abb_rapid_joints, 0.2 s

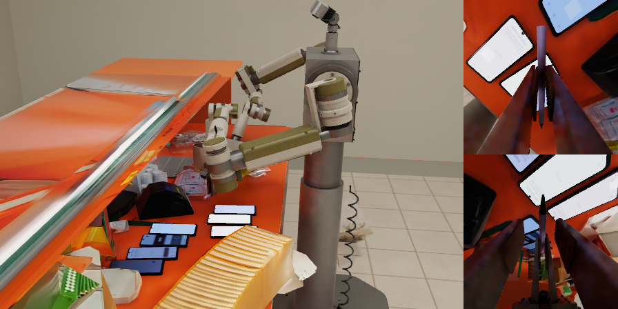R joints -30 77 -110 -139 -66 37, 366 61 140, 25 48 -84, -88 47 0, 35. L joints 14 72 -103 -76 89 -148, 389 114 131, 1 0 -100, 89 -46 0, 7. Camera 98 1766 884, 12 -93 -34, -99 -13 0
T_ROB_R: MoveAbsJ [-29.8,76.9,-109.9,-138.9,-66.2,37.2], vmax, fine, tool0;
T_ROB_R: g_MoveTo 34.8;
T_ROB_L: MoveAbsJ [14.4,71.6,-102.9,-75.6,88.8,-147.7], vmax, fine, tool0;
T_ROB_L: g_MoveTo 7.4;

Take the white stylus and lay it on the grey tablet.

T_ROB_R: MoveAbsJ [-30.9,77.9,-108.5,-139.9,-66.0,36.8], vmax, fine, tool0;
T_ROB_R: g_MoveTo 34.0;
T_ROB_L: g_MoveTo 0.0;
